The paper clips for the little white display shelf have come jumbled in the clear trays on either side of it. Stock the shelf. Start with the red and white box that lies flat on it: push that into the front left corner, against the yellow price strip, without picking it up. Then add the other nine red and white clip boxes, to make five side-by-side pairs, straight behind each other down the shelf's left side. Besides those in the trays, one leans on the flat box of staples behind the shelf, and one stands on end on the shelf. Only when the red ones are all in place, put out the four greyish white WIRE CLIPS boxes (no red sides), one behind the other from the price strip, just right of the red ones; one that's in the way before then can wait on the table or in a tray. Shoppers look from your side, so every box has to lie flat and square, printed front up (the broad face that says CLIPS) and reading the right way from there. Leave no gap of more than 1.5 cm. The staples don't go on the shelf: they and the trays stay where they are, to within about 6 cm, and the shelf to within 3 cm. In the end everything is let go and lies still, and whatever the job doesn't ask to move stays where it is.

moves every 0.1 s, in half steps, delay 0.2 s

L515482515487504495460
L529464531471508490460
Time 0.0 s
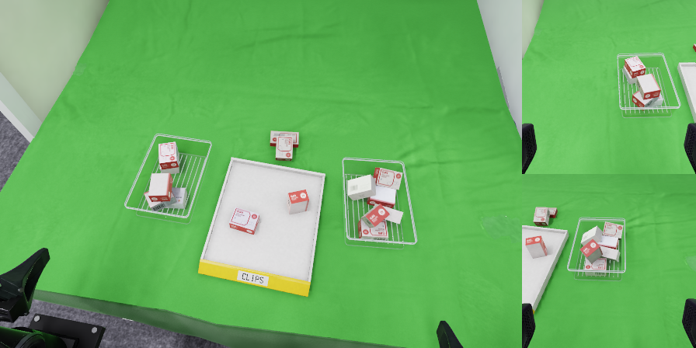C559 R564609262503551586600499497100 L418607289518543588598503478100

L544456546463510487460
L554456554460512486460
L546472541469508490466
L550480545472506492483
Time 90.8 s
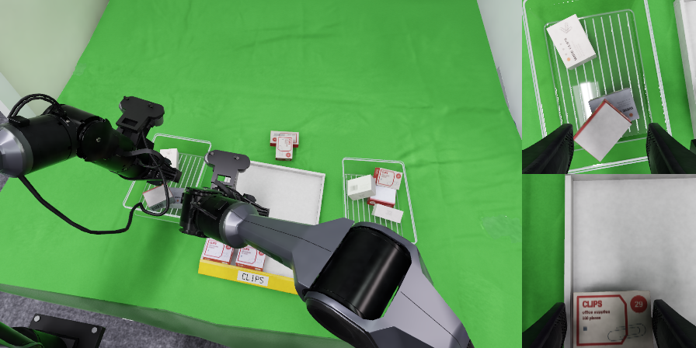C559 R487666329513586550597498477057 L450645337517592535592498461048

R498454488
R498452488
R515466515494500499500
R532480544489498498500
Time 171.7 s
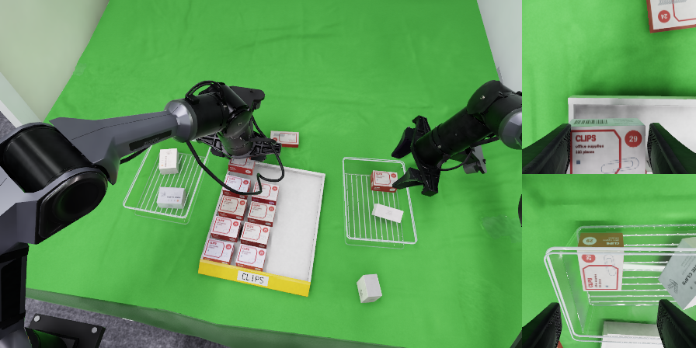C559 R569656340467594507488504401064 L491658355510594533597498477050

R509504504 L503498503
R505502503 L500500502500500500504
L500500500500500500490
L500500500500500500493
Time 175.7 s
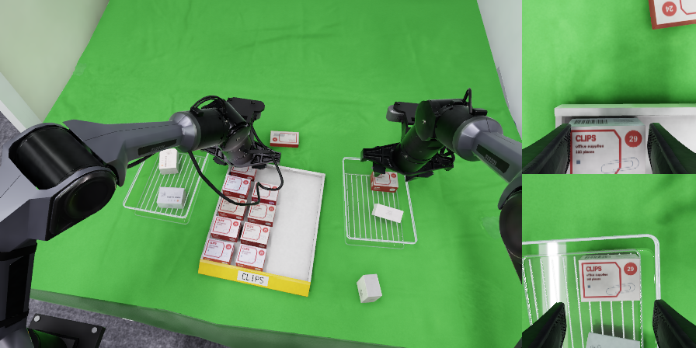C559 R569658340503598519599500486058 L492666355512593535597496476050

R500500500496374472493 L500500500500500500490
R500500502498362470500
R500500502498360470500
R498500502500358469500
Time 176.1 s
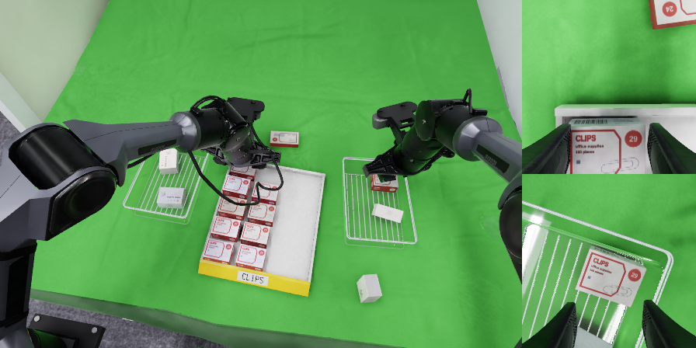C559 R570658341502598519589489544044 L492666355512593535597496476050

R507502503494394483500 L500500500500500500504
R511504504489428496500
R511504502487462505500 L500500500500500500490
R516508501484470510500
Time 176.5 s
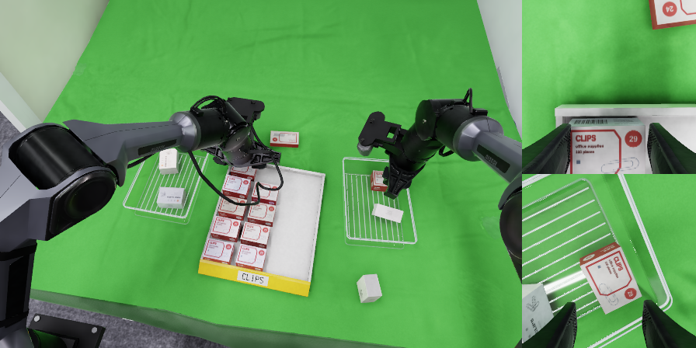C559 R569657343500598520541482589044 L492666355512593535597496476050

R516510499482468512500 L500500500500500500504
R514508499483462518500
R512506498486458519500 L500500500500500500490
R507504496489472515500
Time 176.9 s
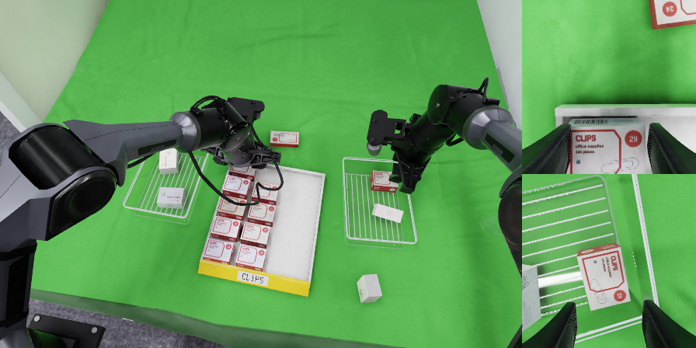C559 R572658344491599512525491596044 L492666355512593535597496476050

R505506495492486510500
R503508495493496506500 L500500500500500500504
R503508495
R503508495 L500500500500500500490
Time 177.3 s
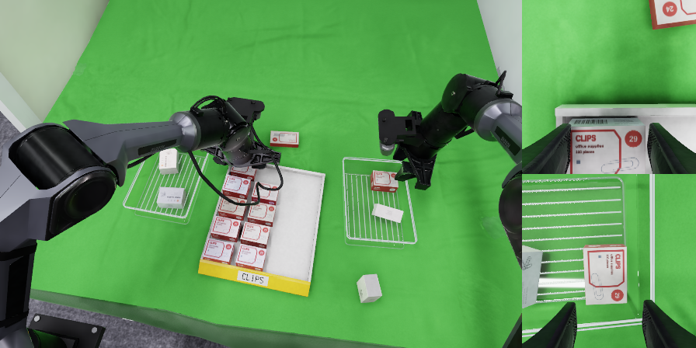C559 R572657345484598507513495599044 L492666355512593535597496476050

R503508495
R503506497
R502504498 L500500500500500500504
hold
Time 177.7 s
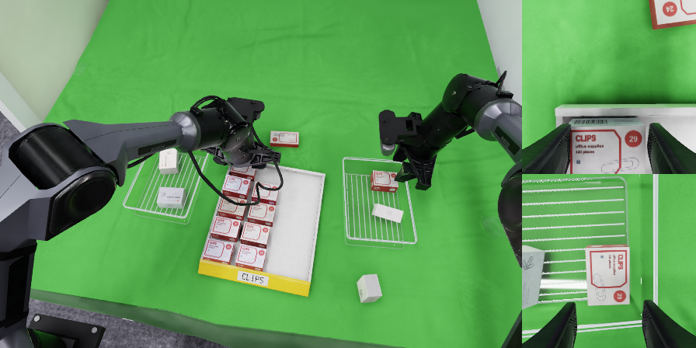C559 R572658344483598505513497599044 L492666355512593535597496476050

L500500500500500500490
hold
R498512500 L500500500500500500504
R498520500
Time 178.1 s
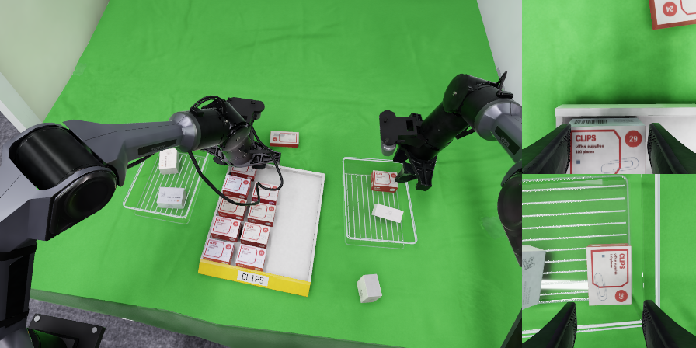C559 R572658344483598505513497599044 L492666355512593535597496476050

R498524500 L500500500500500500490
R496526501500500498500
R496526499
R496526499 L500500500500500500504
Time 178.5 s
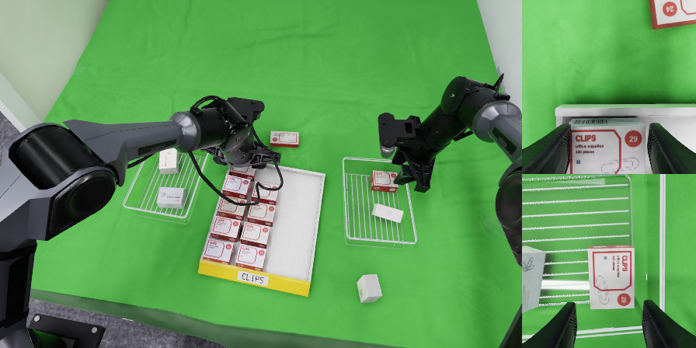C559 R572661344483598504513498599044 L492666355512593535597496476050

R498524498
R498522498 L500500500500500500490
R497516497
R497512497
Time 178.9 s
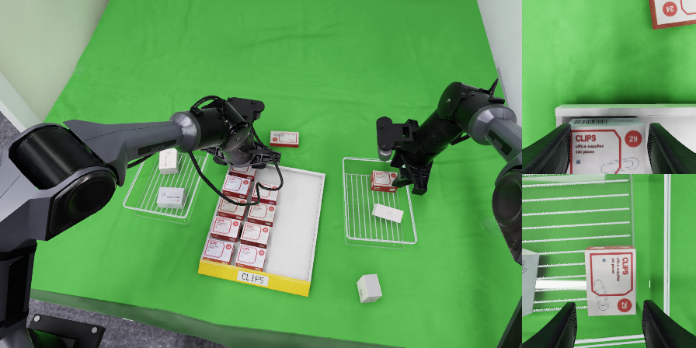C559 R572664344483598504513498599044 L492666355512593535597496476050

R498508498
R496508499 L500500500500500500504
R496508499
R498506498 L500500500500500500490
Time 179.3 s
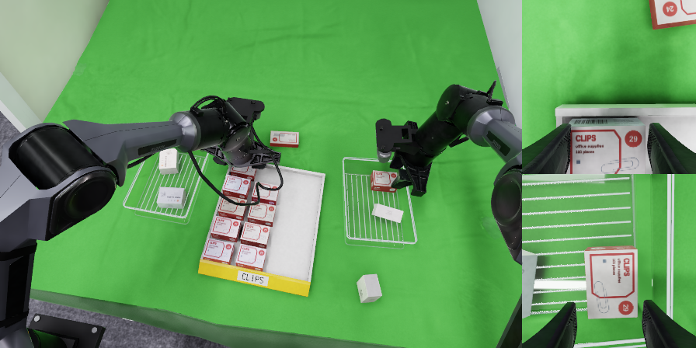C559 R573664344483598504514498599044 L492666355512593535597496476050

R498504498
R498504498
L500500500500500500504
hold
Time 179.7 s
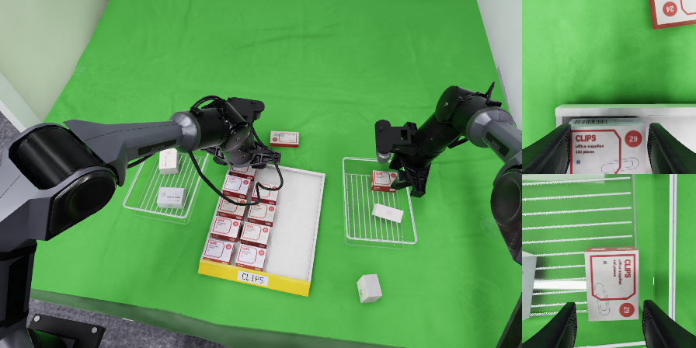C559 R572665344483598504514498599044 L492666355512593535597496476050

L500500500500500500490
hold
R498506502500502498500
R497512503 L500500500500500500504
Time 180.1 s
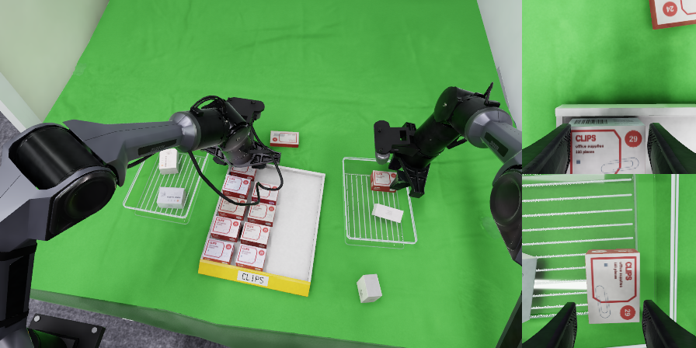C559 R572665344483598504513498599044 L492666355512593535597496476050

R495516505497500497500
R497518505 L500500500500500500490
R499516504
R502510508 L500500500500500500504
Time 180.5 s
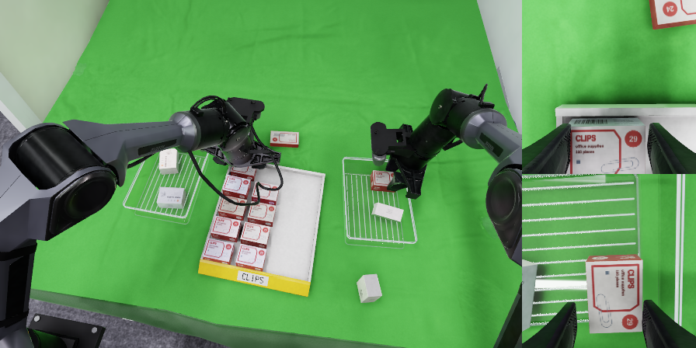C559 R571667343483599503513499599044 L492666355512593535597496476050

R504504507
R504502507 L500500500500500500490
R504500507
R504500507
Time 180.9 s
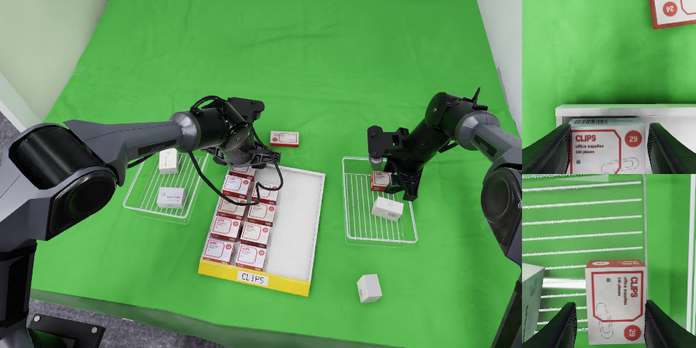C559 R570669343484599502513500599044 L492666355512593535597496476050

R503500505 L500500500500500500504
R503500505
R503498505 L500500500500500500490
R503498505
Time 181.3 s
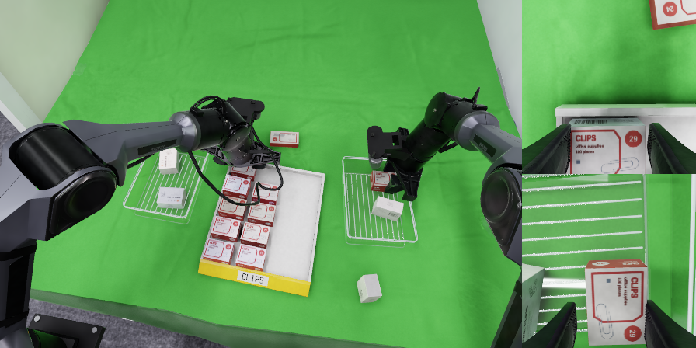C559 R570669343484599502513500599044 L492666355512593535597496476050

R503498503
R503498503 L500500500500500500504
R501496504
R500498502 L500500500500500500490
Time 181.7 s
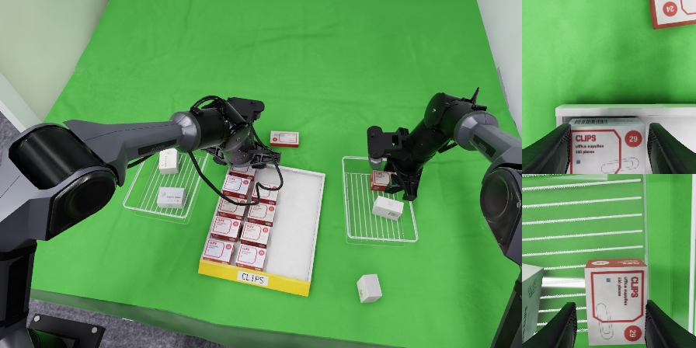C559 R571670344484599502513500599044 L492666355512593535597496476050

hold
hold
L500500500500500500504
R500498500502500500486 L500500500500500500514
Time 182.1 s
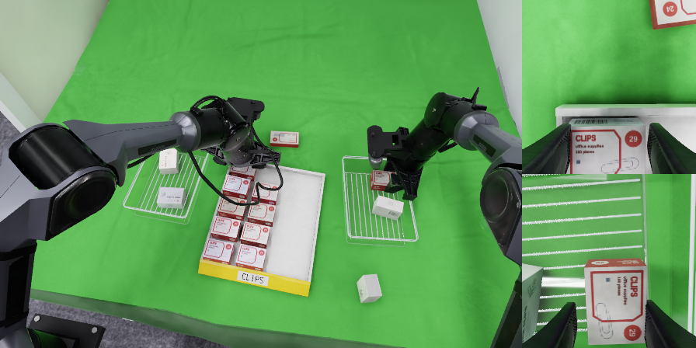C559 R571669344485599503513499599044 L492666355512593535597496476050

R500498500502500500486 L500500500500500500508
R500498498500500500492
R499500496498500500493
R499500496498500500493
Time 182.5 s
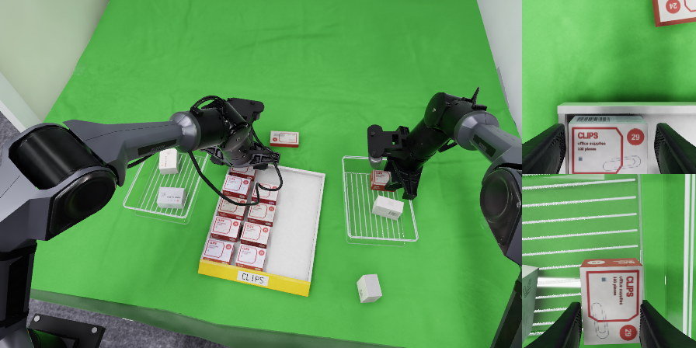C559 R571669345485599504513498599037 L491666355511593535597497476059

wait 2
R500476498 L502482498
R500452498 L501466496
R500430500 L498450492
R500418502 L498442490
R500416502 L477450505498494500500
R500420500 L457460519494490499500
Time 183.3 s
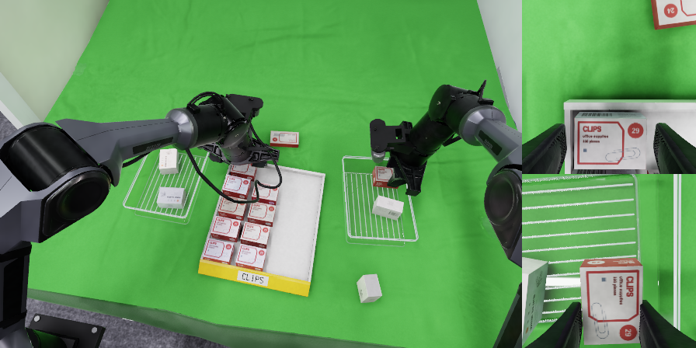C559 R571663345485599503514499599037 L490662355511593535597497477058

R472440512502502502490 L450470523492488500500
R446460526504502501490 L446478524492488500500
R428476536506502501490 L453480518492490500500
R417486534504502501504 L454484514492490500500
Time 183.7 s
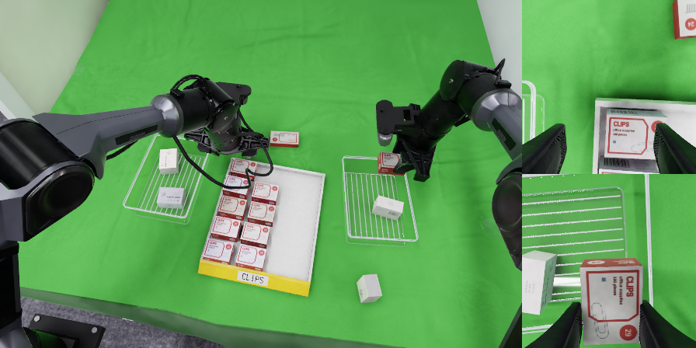C559 R568652347485599505514497599037 L482657358508594533599498483058

R414496528502504502500 L455484511491490498500
R417500524500504502490 L455484510491490498500
R414502518500504502490 L453488508489490498500
R413504514498504502490 L452490504488490501500
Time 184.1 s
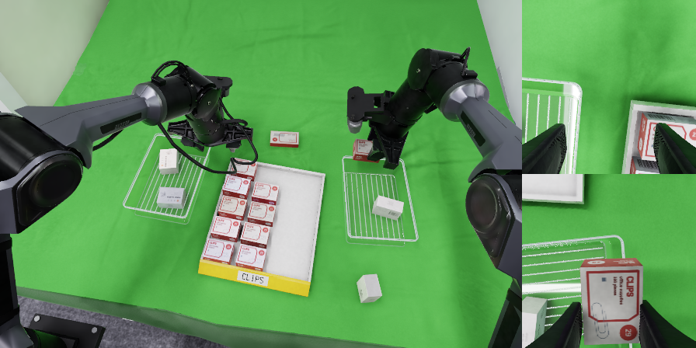C559 R554650352484598509516494599037 L475656360505596528599498489058

R415506512498504502490 L453492502488492501500
R414508508498504502504 L453494500487492499500
R413510502497504503500 L453494498487492499500
R414512500497504503490 L452496496487490499500
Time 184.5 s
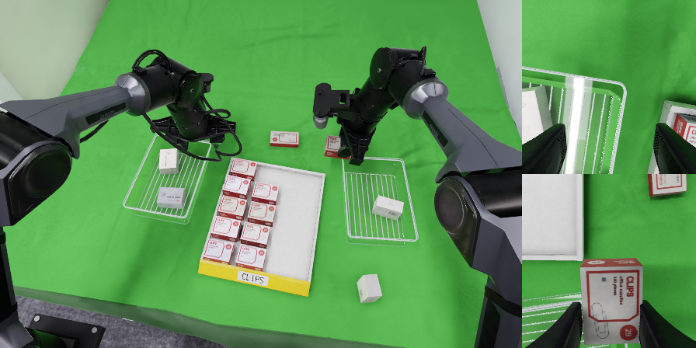C559 R542651354484598509517493598037 L467656361503597523600499494058

R415516494497504503490 L453498492485490499500
R416518489496504501490 L452502488485492497500
R422518488496504501490 L456504485485492497500
R443512492 L470502486487496499500
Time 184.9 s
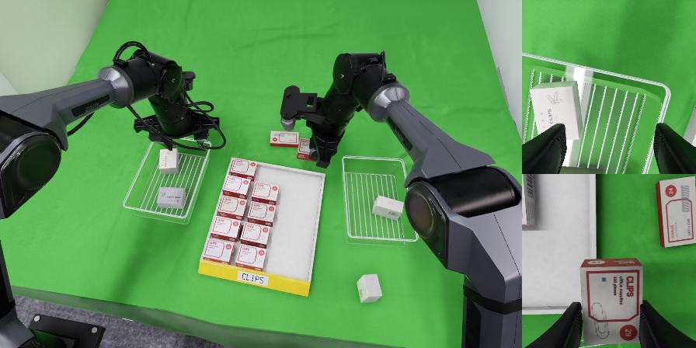C559 R526654353483598508520496598037 L458656361502599516600498501058

R455510491496502501504 L476502485489496498500
R461510492 L480502484489496498500
R465510491496502501490 L483502485489496498500
R467510491 L485502485491498498500
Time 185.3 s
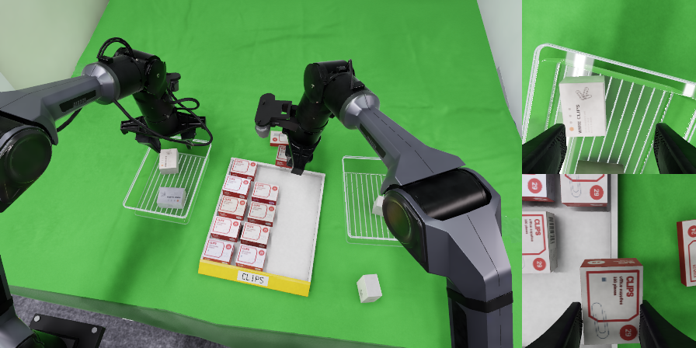C559 R517656352483598506521497598037 L453657360502599511600498505058

R472508492 L487502486491498498500
R476506495498502500490 L491502488493498497500
R478506494498502498504 L492502490493498497500
R480506494 L494502489493500497500
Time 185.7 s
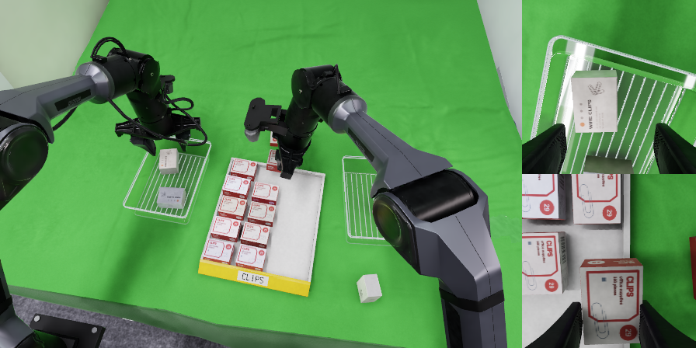C559 R513657350483598505522499598037 L450658359502600508600498507058

R481506496498500500490 L493502487494500499500
R483504495 L493502487494500499500
R487502499 L496502489494500499500
R492502500 L498502490
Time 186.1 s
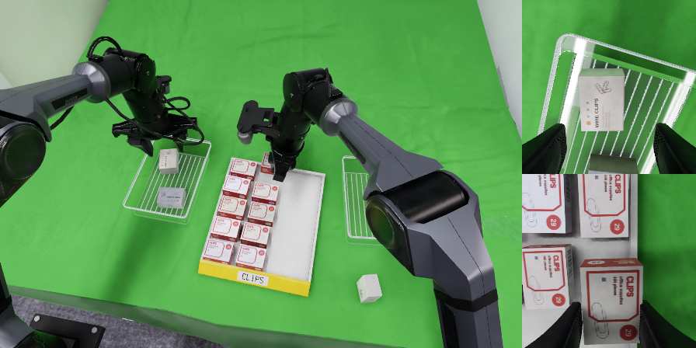C559 R510658349483598505522499597037 L449658359502600507600498507058

R496500499 L500500490
R496500499500500500504 L502500491
R496500499500500500490 L502500491
R496500499498500500493 L502500491
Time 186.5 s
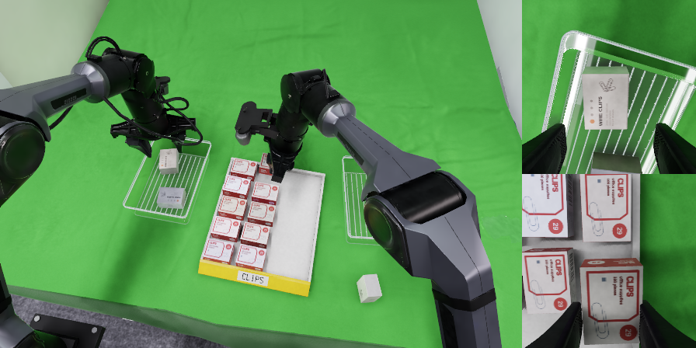C559 R510659349483598504523499597037 L448658358502600506600498507058

R498500498498500500493 L501500494
R498500500500500500493 L501500496
hold
hold
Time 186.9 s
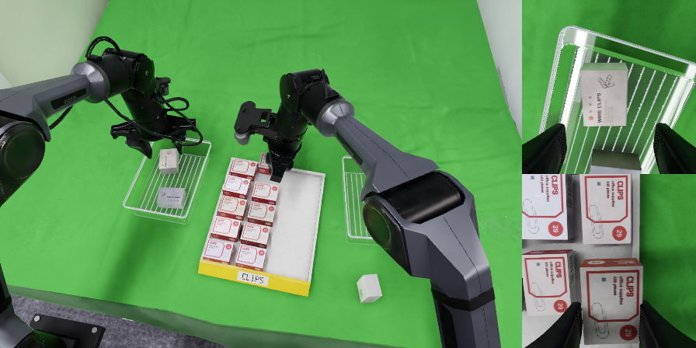C559 R509659349483598504523499597037 L448658357502600505600498507058

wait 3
R500512500
R502524498
R502522498
R502528498
R502528498500498498490
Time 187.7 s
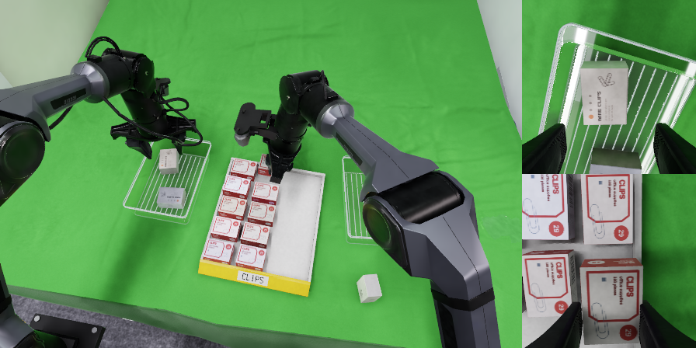C559 R509660349483599504523500597037 L448658357502600504600498507058

R502528498
R502522498
R500520498
R498520498
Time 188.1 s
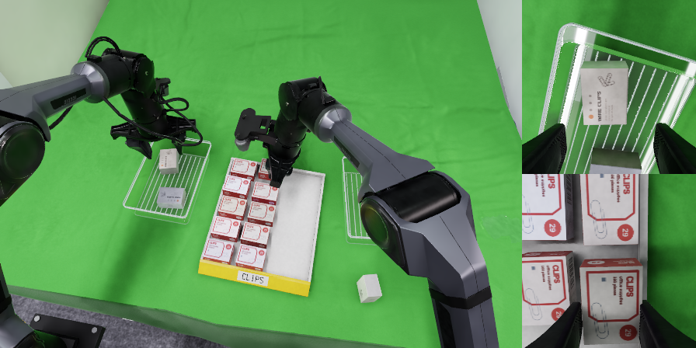C559 R509663348484599503523500597037 L448658357502600504600498507058

R498522498
R498524498
R500520498
R502514498
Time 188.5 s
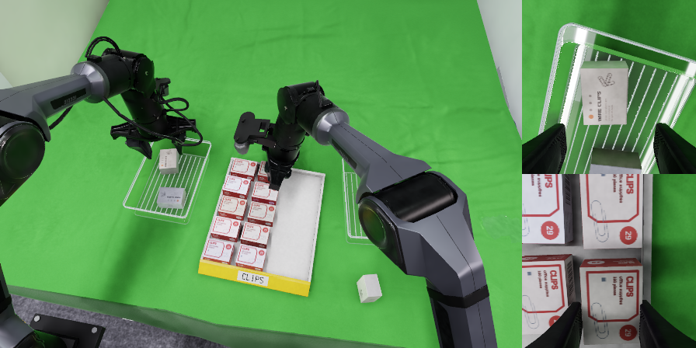C559 R509665348484599504523500597037 L448658357502600504600498507058

R502508498
R500506500
R500504500
R500504500
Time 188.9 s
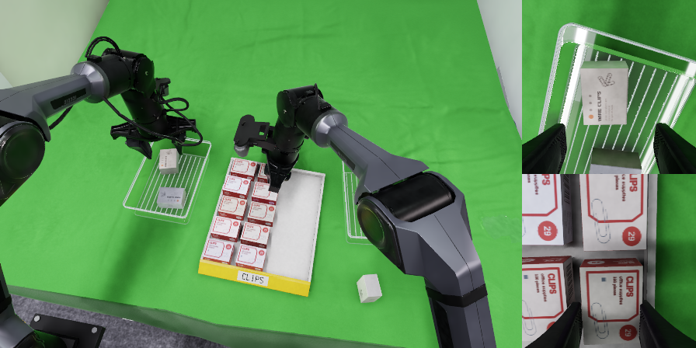C559 R509667348484599503523500597037 L448658357502600504600498507058

R500504500
R502504500
hold
hold
hold
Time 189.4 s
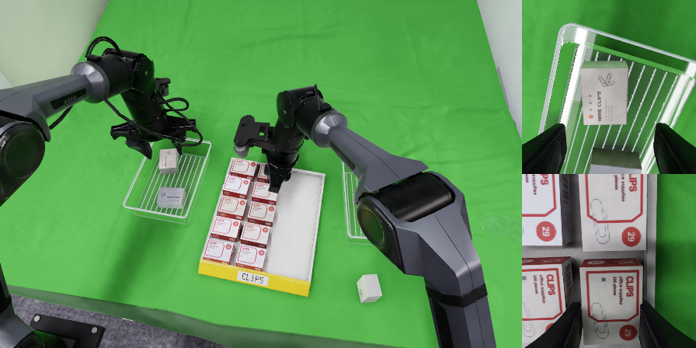C559 R509667348484599504523500597037 L448658357502600504600498507058

hold
R500500500500500500514
R500500500500500500508
hold
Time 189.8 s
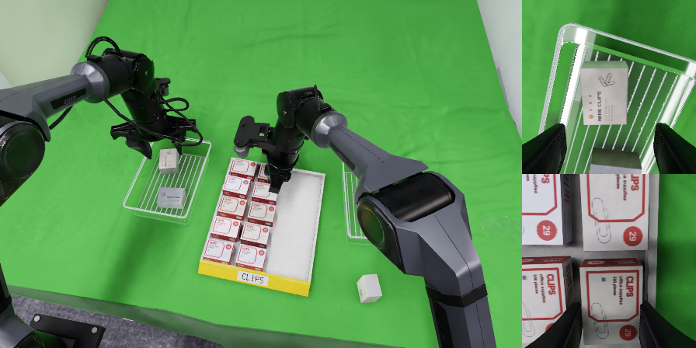C559 R509667348484599504522500597040 L448658357502600504600498507058

hold
hold
hold
hold
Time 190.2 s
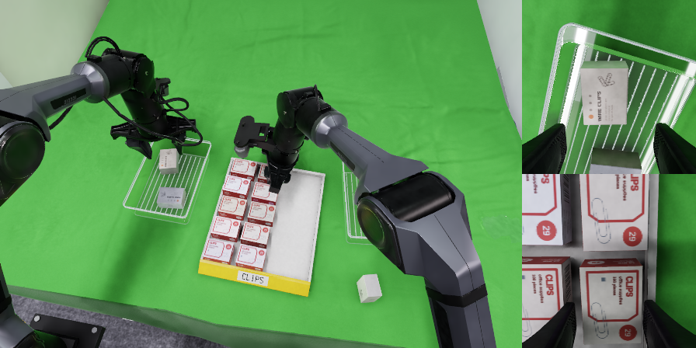C559 R509667348484599504522500597045 L448658357502600504600498507058

R502482500
R504462499
R506446499
R504430501
R525434503502516502500
R545444501504532501500
R563454497504544501500
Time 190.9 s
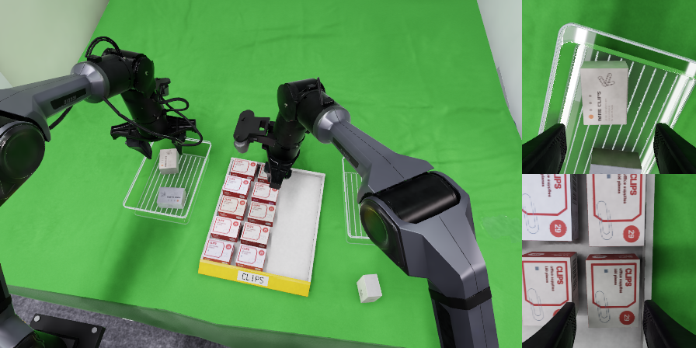C559 R509662348484599503522500598045 L448658357502600504600498507058

R573464497506550501500
R573466495508552500500
R570466493509550502500
R569468487509550502500
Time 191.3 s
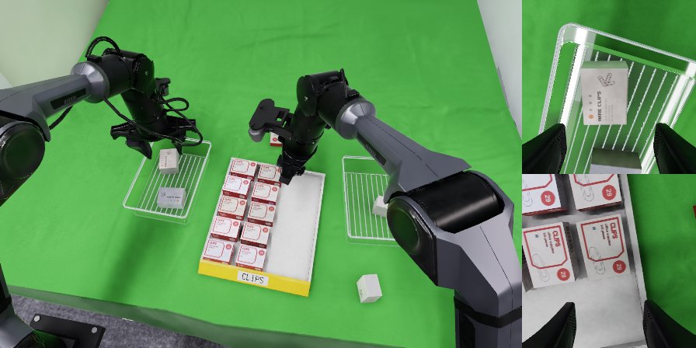C559 R518655346485599508541499591045 L448658357502600504600498507058

R570468485509550502500
R570470481509550504500
R569472477509550504500
R568474473511550506500
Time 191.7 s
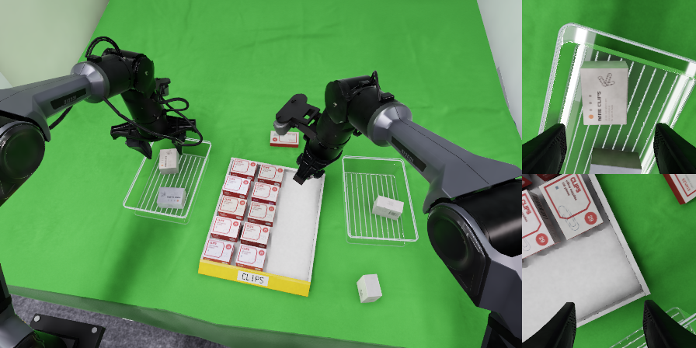C559 R529651342488598514564497577045 L448658357502600504600498507058

R567476469511550506500
R566480466511550506500
R566480464511550506500
R565482460512550508500
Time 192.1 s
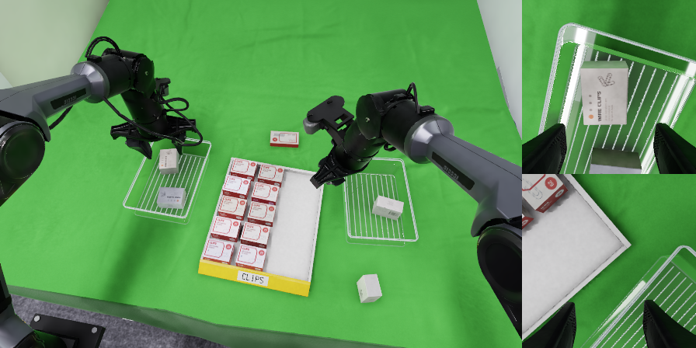C559 R540648335491597522583495555045 L448658357502600504600498507058

R562484456512550508500
R556488455512546508500
R549490459510542508500
R540492467509534506500
